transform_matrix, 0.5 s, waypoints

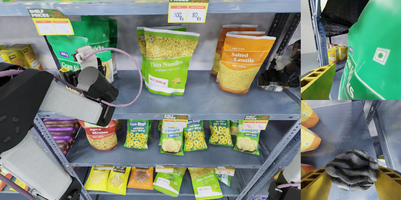R 477 -490 39, 55 -11 -83, -16 -99 2, 76. L 350 316 194, 63 74 22, 75 -65 5, 75. Camera -137 47 427, 79 3 -62, 2 -100 -1
right matrix: 0.818 -0.161 0.552 0.477 -0.121 -0.987 -0.109 -0.490 0.562 0.022 -0.827 0.039; gripper: 0.076
left matrix: -0.181 0.754 0.631 0.350 -0.139 -0.655 0.743 0.316 0.974 0.047 0.224 0.194; gripper: 0.075

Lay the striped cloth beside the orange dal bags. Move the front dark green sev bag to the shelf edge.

right matrix: 0.818 -0.088 0.569 0.524 -0.073 -0.996 -0.049 -0.494 0.571 -0.001 -0.821 0.020; gripper: 0.069
left matrix: -0.184 0.750 0.635 0.351 -0.138 -0.660 0.739 0.315 0.973 0.049 0.225 0.195; gripper: 0.076
